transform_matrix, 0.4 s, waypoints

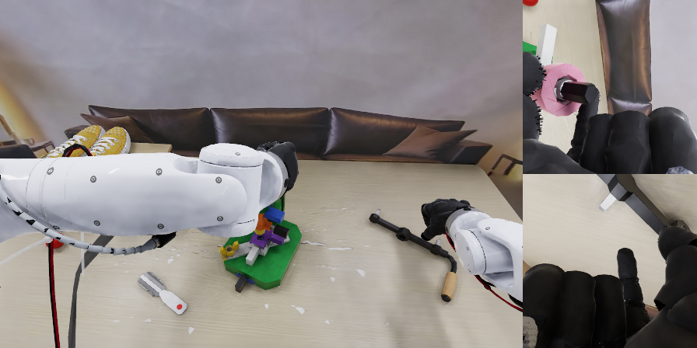R 517 -442 69, 13 17 -98, -80 59 0, 28, tips -44 -128 196, -23 -159 195, -42 -128 96, -29 -131 86, -8 -124 83. L 496 0 284, 41 46 -79, 74 -67 -1, 43, tips -25 123 204, -15 174 190, -28 134 93, -16 135 89, 2 128 78. Camera 83 -17 686, 72 1 -69, 1 -100 -1
right matrix: -0.580 -0.804 0.128 0.517 -0.786 0.594 0.173 -0.442 -0.215 0.000 -0.977 0.069; gripper: 0.028; thumb: -0.044 -0.128 0.196; index: -0.023 -0.159 0.195; middle: -0.042 -0.128 0.096; ring: -0.029 -0.131 0.086; little: -0.008 -0.124 0.083
left matrix: 0.535 0.741 0.406 0.496 0.583 -0.671 0.457 0.000 0.612 -0.008 -0.791 0.284; gripper: 0.043; thumb: -0.025 0.123 0.204; index: -0.015 0.174 0.190; middle: -0.028 0.134 0.093; ring: -0.016 0.135 0.089; little: 0.002 0.128 0.078

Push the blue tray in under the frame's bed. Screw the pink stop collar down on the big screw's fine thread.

right matrix: -0.572 -0.810 0.127 0.517 -0.792 0.586 0.171 -0.442 -0.213 -0.003 -0.977 0.069; gripper: 0.031; thumb: -0.043 -0.129 0.195; index: -0.022 -0.158 0.195
left matrix: 0.373 0.884 0.280 0.494 0.695 -0.467 0.547 0.002 0.615 -0.009 -0.789 0.285; gripper: 0.000
